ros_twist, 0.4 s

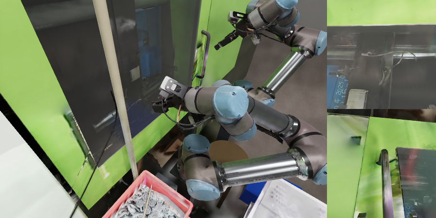R 130 -76 477, 71 6 -70, -9 100 0, 52. L 149 362 396, 87 -19 -46, 16 98 -9, 88. Camera -177 767 780, 47 -60 -64, -79 -62 0

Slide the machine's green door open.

right_twist: {linear: {x: 0.105, y: 0.025, z: -0.011}, angular: {x: 0.00, y: 0.00, z: 0.00}}
right_gripper: {position: 0.052}
left_twist: {linear: {x: 0.000, y: 0.000, z: 0.000}, angular: {x: 0.00, y: 0.00, z: 0.00}}
left_gripper: {position: 0.088}
